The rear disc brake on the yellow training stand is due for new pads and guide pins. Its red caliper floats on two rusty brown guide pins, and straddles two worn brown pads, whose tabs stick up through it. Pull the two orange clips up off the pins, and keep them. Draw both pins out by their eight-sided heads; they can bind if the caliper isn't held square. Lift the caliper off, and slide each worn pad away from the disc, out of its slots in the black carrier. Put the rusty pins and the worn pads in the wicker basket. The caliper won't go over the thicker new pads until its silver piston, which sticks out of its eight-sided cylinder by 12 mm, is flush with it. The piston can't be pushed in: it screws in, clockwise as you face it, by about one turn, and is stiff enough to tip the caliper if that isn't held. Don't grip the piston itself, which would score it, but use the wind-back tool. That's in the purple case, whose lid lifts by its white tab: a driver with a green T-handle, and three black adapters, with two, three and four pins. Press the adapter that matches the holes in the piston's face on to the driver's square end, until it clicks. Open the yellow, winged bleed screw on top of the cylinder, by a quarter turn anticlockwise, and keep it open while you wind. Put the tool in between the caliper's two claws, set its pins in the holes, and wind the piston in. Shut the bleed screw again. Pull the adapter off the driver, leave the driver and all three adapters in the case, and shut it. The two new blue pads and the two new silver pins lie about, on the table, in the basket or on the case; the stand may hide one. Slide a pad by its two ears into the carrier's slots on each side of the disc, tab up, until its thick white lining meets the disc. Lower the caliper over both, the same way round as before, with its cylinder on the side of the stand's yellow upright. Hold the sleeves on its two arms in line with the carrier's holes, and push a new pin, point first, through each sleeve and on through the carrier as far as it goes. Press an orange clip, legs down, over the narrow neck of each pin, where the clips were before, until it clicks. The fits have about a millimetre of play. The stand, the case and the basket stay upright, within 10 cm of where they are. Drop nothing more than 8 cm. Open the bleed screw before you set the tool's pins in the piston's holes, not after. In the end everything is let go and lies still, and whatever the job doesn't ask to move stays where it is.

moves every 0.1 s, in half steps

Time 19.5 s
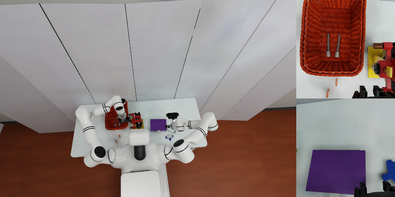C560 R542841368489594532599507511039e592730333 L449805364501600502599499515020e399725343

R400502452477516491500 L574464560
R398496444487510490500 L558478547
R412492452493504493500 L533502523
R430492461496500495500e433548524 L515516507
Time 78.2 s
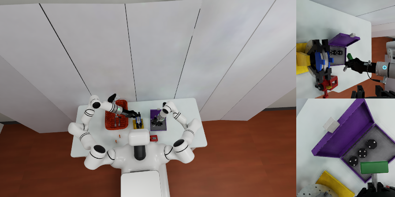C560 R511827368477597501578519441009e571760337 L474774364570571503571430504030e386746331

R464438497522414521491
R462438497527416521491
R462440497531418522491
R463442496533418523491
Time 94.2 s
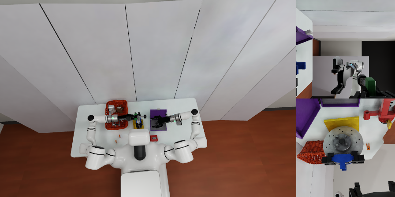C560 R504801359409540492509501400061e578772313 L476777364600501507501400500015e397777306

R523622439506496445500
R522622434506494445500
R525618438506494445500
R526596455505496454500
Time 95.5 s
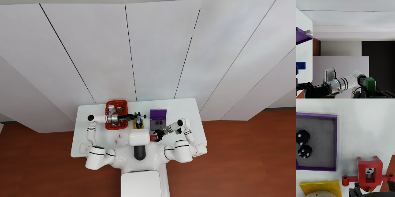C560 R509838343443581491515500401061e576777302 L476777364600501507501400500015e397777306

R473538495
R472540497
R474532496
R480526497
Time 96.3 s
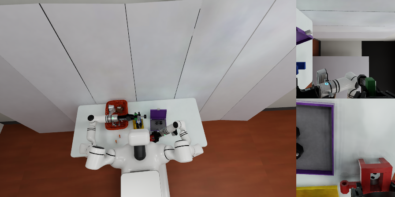C560 R503846342442581491515500401054e571780301 L476777364600501507501400500015e396777306

R501500498500500500460
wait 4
R500486500 L497498501488500509490
R500470500 L497496501475498517490
R506456509504494500490 L488492500456494534490
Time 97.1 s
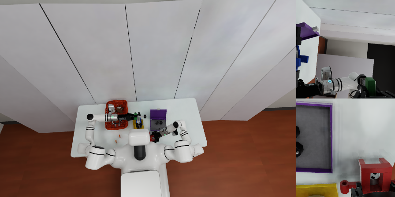C560 R504843341443582490516500401054e573779302 L475776364599511507510402516014e393773307

R514450516509488501490 L479488499438490546490
R541458532523470500490 L467476503437482553490
R563468543535452500490 L461468502436476554490
R590480549544438497490 L455464500440472555490
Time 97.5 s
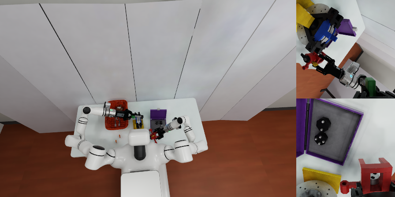C560 R513836347445583491543519412054e579774307 L469771364588548505533432566014e380755315

R604484545549428497490 L452460501443468554490
R608486539549426497490 L463466503459472543490
R603488531549424497490 L474472505474478531490
R593484520547422496490 L493496500487488518490
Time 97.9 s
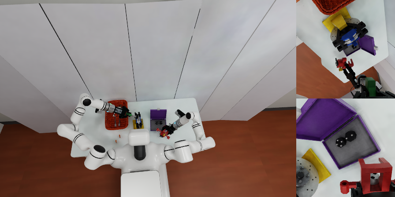C560 R532834353451587492579541454054e588765310 L463765363572570503532463587014e376734325

R588482514546424498490 L508510503499498506490
R568472504543422499490 L508512503
R556466497542422497490 L503504502
R519446495543420499490
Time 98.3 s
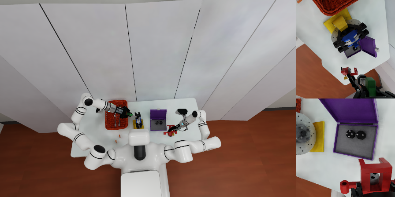C560 R547828354457590494586543529054e594757309 L464766364570572503532465588014e377733326

R499434494540420499490
R454416498537424502490
R430408506535432500490
R404406514531442503490
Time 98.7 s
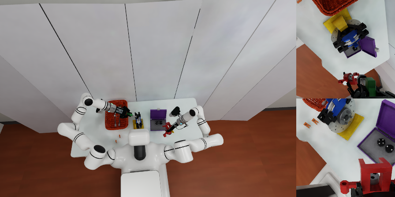C560 R537812353460591495557529577054e595751314 L464766364570572503532465588015e377733326

R403414520525452501490
R394416526522456502490
R391420529520460503490
R387422531520460503490
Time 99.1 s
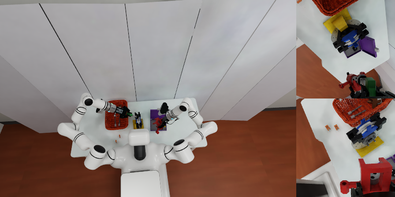C560 R520798357460592496535519592054e589746331 L464766364570572503532465588015e377733326

R387424534520462503490e424444596
R395430534520460503490e421442583
R402434533521458501490
R434456520518464502490
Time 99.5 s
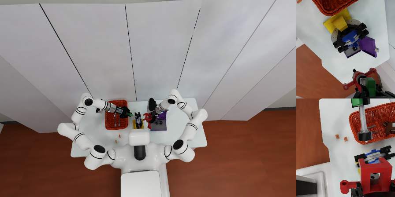C560 R498784364461592497504505600054e573735348 L464766364570572503532465588015e377733326

R459474510515470502490
R485490505507486500490
R492494502
R497498501
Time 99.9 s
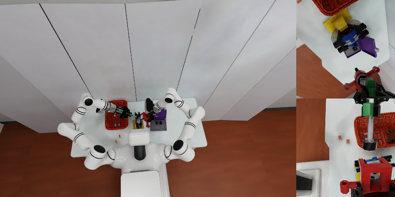C560 R495782365461592498495500600054e569733350 L464766364570572503532465588015e377733326

R497498501
R496496500
R496496500
R497498501
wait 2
L507508500
L516516501498498499490
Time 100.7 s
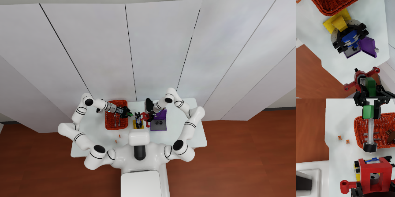C560 R495782365461592498495500600054e569733350 L465767364570571503532465588015e378734326

L527526498498496499490
L533534499
L527530498498498499490
L522522499
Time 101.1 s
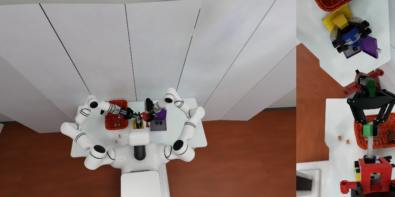C560 R495782365461592498495500600054e569733350 L471773364570571504530465589015e379737327

L519504500
L522490499
L523480500
L523480500
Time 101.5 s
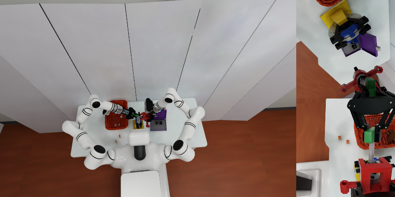C560 R495782365461592498495500600054e569733350 L474772364570571504529466589015e381736329

L514488500
L506496499
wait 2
L501502498
L503502499499498502490
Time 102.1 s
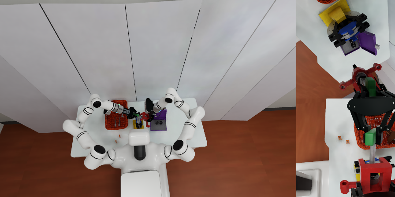C560 R495782365461592498495500600054e569733350 L476770364570571504530465589015e382735331

L507506500
L512508500
L507506500
hold
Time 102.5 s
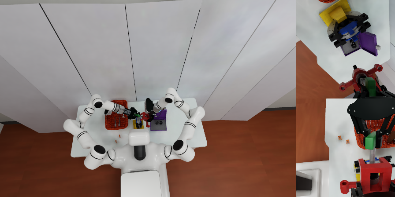C560 R495782365461592498495500600054e569733350 L477772365570572505529466589015e383736331

hold
hold
L500500500509510501490
L500500500518520502490
L501500498538538503490
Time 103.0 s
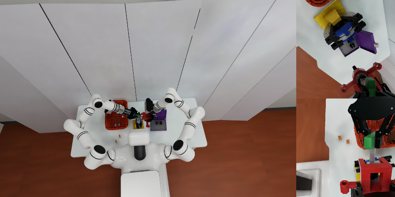C560 R495782365461592498495500600054e569733350 L477772365570572504540456581015e383736331

L503500499556554504490
L500502500563564504490
L500502500569570503490
L500504500569570503490
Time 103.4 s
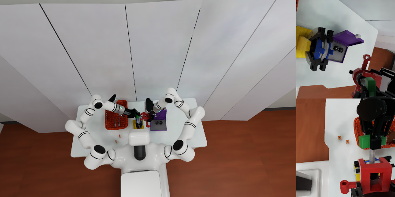C560 R495782366461592498495500600054e569733350 L478772365570571505569431523015e385739332

L502502501571570504490
L502502501572570502490
L502502501570570501490
L502502501569570503490
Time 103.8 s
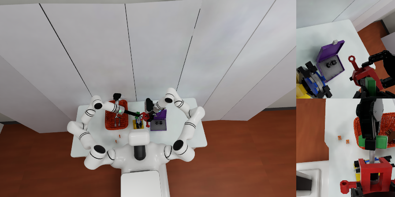C560 R495782365461592498495500600054e569733350 L478772364571570505565438457015e386743331

L502500501569570503490
L502500501570570501490
L502500501570570501490
L502500501570570501490
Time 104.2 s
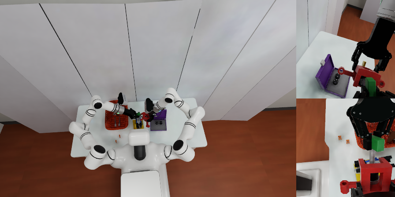C560 R495782365461592498495500600054e569733350 L478773365572569504520485403015e388746332

L503500502569570503490
L503500502569570503490
L503500502572570502490
L502500501572570502490
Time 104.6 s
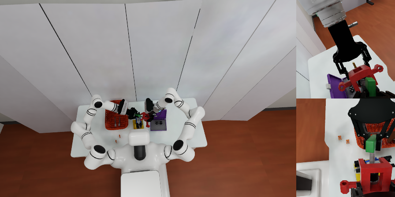C560 R495782365461592498495500600054e569733350 L478773365572569502467537413015e390747333

L502498501571570504490
L504498500571570504490
L504500500571570504490
L504500500569570503490
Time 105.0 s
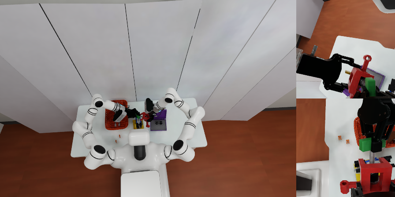C560 R495782365461592498495500600054e569733350 L479773365571570502433569472015e392748334

L502498501569572503490
L502498501571572504490
L504500500572570502490
L504500500572570502490
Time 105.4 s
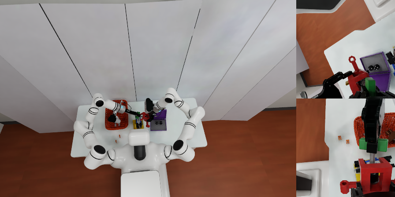C560 R495782365461592498495500600054e569733350 L479773365570571501436561547015e393748335

L503498499571570504490
L503498499571572504490
L503500499572572502490
L504500498572570502490
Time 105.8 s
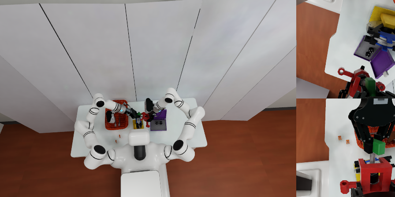C560 R495782365461592498495500600054e569733350 L479773365569572503476519595015e394748335

L504500498571570504490
L503500499571572504490
L503500499571572504490
L501500498564566502490
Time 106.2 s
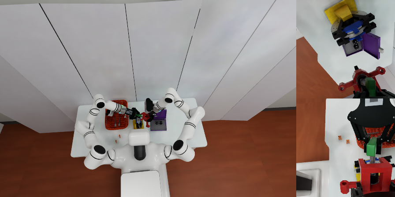C560 R495782365461592498495500600054e569733350 L480774365569573504529467590015e394749335

L501500498560560502490
L500500500542542500490
L500500500524524499490
L496496500503504499490
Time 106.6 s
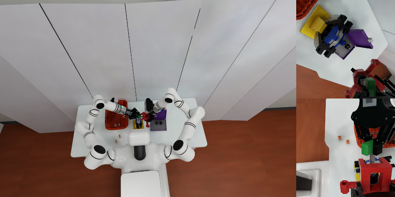C560 R495782365461592498495500600054e569733350 L479774365569572505551447568015e394750334

L493492500489490498490
L484494499488488500490
L479498499491490499490
L468506499496494500490
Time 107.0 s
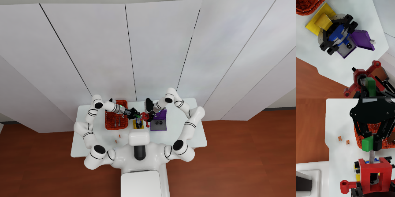C560 R494782365460592498495500600054e569733350 L477773364570572505546451574015e392749334

L461510499
L452490498
L447468498
L453466499
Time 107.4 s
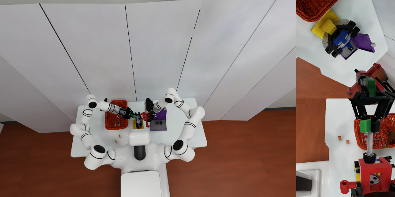C560 R494782365461592498495500600054e569733350 L468770364570571505545451574015e388748331

L461474499
L477488500
L490496501
hold
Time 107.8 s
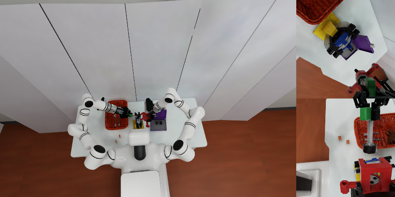C560 R495782365461592498495500600054e569733350 L465767364570572505545451574015e386745330

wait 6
R501502498493512500490
R502506497487526502490
R509524485476550501490
R515540476467568503490
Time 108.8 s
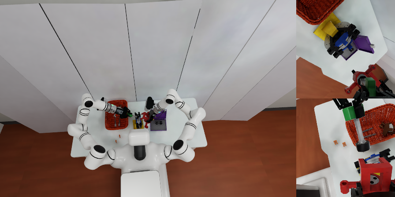C560 R496785364459591497523513596054e571736348 L464767364569572505545451574015e386745330

R523558467461578502490
R526566462458582503490
R527572456456582503490
R527574456454584502490
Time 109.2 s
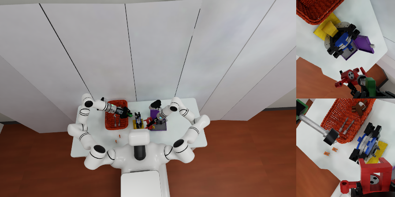C560 R501799356456590495572538558054e580747339 L464767364570572505545451574015e386745330

R526574455452584501490
R522572457452584501490
R514570462452584501490
R508568465452582501490
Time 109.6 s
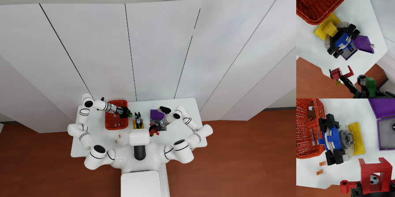C560 R505814348453588493588547489054e585758325 L464767364570572505545451574015e386745330

R499566471452580501490
R496568476451582503490
R490568482450582502490
R488568481447582502490e487538449
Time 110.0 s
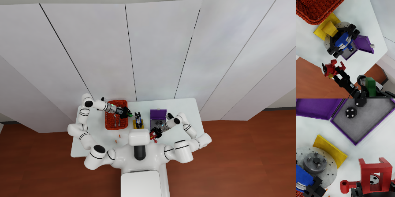C560 R505828344448585492561530427054e583768313 L464767364570572505545451574015e386745330

R485566486450576502490e482534456
R488566488450572502490
R486552492463554503490
R487538490475538503490
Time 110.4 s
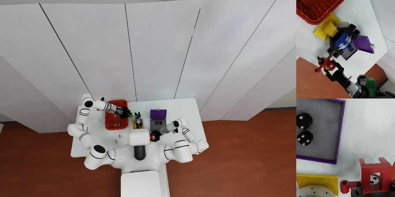C560 R504840342444582491521504402054e579774306 L464767364570572505545451574015e386745330

R490532496487518502490
R495536497496504500490
R496524500
R496512500
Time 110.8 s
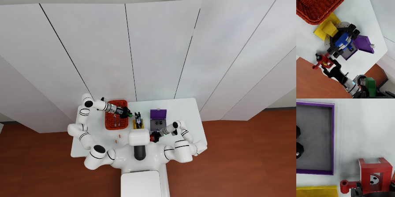C560 R503846342444582491516500401054e577776304 L464767364570572505545451574015e386745330

R496504500499500502514
R498502499499500502509
R501502498500500500507
hold
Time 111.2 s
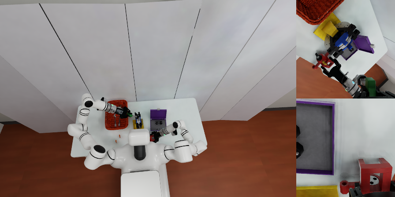C560 R503846342443582491516500401060e577776304 L464767364570572505545451574015e386745330

hold
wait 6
R509486501 L500502500490492496490
R518472502 L502502501481482493490
R526462507 L504504500463466484490
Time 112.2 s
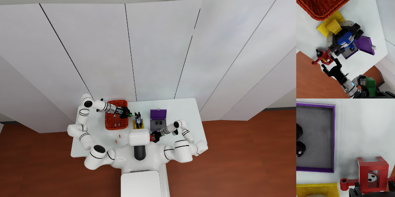C560 R505843342443581491516500401060e579775304 L464767364572570505535458584014e385747329

R528458508499500502500 L510504499448454477490
R515440518499502513500 L512510500439450474490
R499426525499502525500 L514510500432448472490
R488404535496504540479 L515514498428450472490
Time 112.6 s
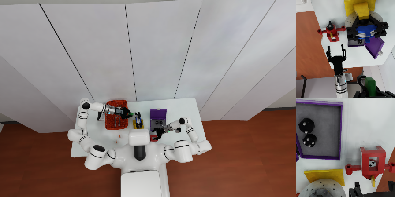C560 R506829346432573491515501401057e583771305 L466769364582558504495500600014e384754323

R484386542495506551479 L515514498428454472490
R485376547494508555486 L515514498424458472490
R486376545494506555500 L517514499424460472490
R487374548495504551500 L517514499422462470490
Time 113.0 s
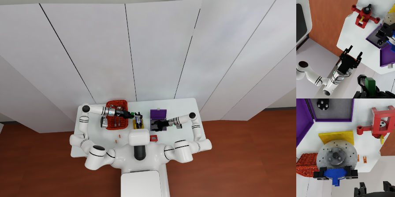C560 R504807354411545492509502400040e583770308 L469771364589545504472549583014e385761318

R484372549495504551500 L515512498421466472490
R483380546497504550500 L514512500418470473490
R485392540497502547500 L516512501417474470490
R488424528497502538500 L516512501417478470490
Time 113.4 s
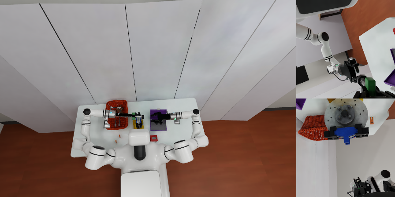C560 R501782364401509495505501400040e579770317 L472774364597526503474594524014e388769312

R491452518499500528500 L514510500416480472490
R496478507499500513500 L514508500414484472490
R498488503 L513508498415488471490
L511506497418494473490
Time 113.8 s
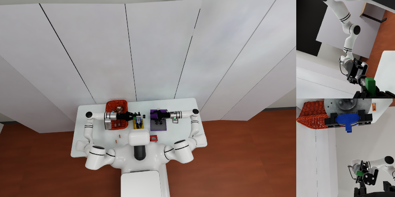C560 R500778366400501494506501400040e577771319 L474776365600508504494591460014e392773309

L511504497422498473490
L508500498444500480490
L509498496463502487490
L507496497484502495490
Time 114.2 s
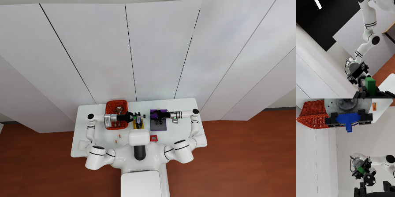C560 R500778366400500495505501400040e577771319 L474777365600498504504571429014e395774309

L507496497
L504496498
hold
hold
L504498498
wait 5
R480500497
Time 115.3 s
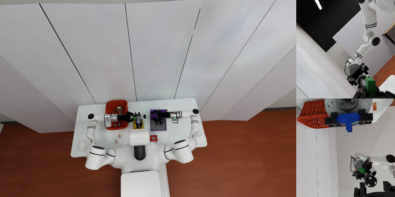C560 R500777366400500495505501400040e576771319 L475777364600498503504571429014e395774310

R463498496
R455500493
R454502495
R458502495
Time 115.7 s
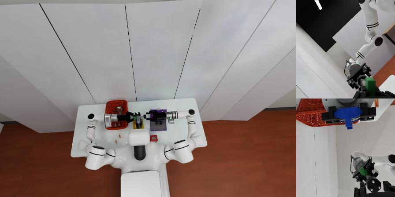C560 R491777365400500495505501400040e574774317 L475777364600498503504571429014e395774310

R465500495
R480502497499500502460
R494502499499500502460
R498504499500500500473
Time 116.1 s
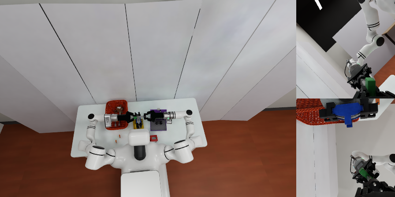C560 R488777365400499495505501400028e572775317 L475777364600498503504571429014e395774310

R498502499500500500473
R498502499498500499473
hold
hold
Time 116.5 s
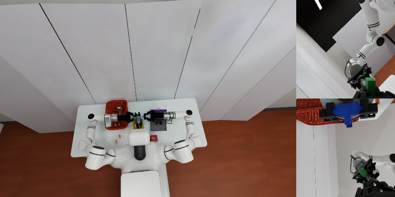C560 R488777365400499495505501400028e572775316 L475777364600498503504571429015e395774310

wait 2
L491500499
L484500499
L472498499
L465498500
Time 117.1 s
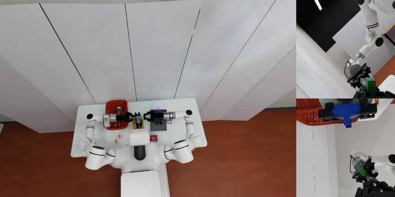C560 R487777364400499495505500400028e572775316 L473777364600498503504570429015e394774310

L462498500
L464502501
L477502502
L491502504
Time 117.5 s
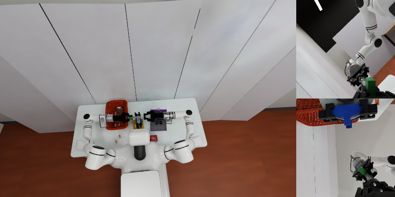C560 R487777365400499495505500400028e572775316 L467777364600497503504571429015e392772310

L496500502
L496500502
L496502502
L496502502
L496502502
hold
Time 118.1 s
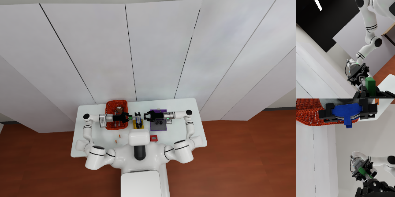C560 R487777365400499495505500400028e572775317 L466776364600497503504571429015e392772310

hold
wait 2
R512502500
R521502501
R516522505502500485490
